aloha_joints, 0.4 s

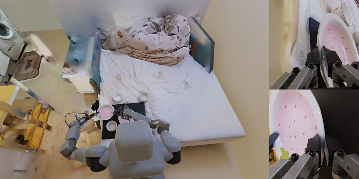R joints -25 83 -39 67 117 -9 33, 505 223 63, 32 60 -73, -22 -70 -68, 10. L joints 39 -40 15 -41 -84 30 49, 532 393 61, 58 -64 -50, -1 -63 78, 8. Camera -83 -5 1455, 54 -3 -84, -9 -100 -2
[0.673, -0.703, 0.255, -0.720, -1.473, 0.519, 0.857, 0.08, -0.445, 1.452, -0.683, 1.169, 2.050, -0.155, 0.577, 0.10]

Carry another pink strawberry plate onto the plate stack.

[0.700, -0.675, 0.238, -0.835, -1.503, 0.527, 0.779, 0.00, -0.467, 1.389, -0.667, 1.267, 2.056, -0.125, 0.612, 0.00]
